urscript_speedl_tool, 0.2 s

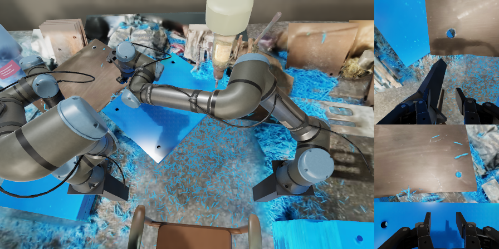R -321 871 715, -25 90 35, 66 -11 74, 46. L -577 879 463, 3 96 -29, 64 21 74, 46. Camera 1005, -2 89 45, 100 2 0

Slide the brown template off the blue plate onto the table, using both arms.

speedl(in_tool([-0.005, 0.008, -0.056, -0.02, -0.02, -0.01]), a=5) # right
rq_move(109) # right
speedl(in_tool([-0.027, -0.005, -0.049, 0.00, 0.00, 0.00]), a=5) # left
rq_move(110) # left
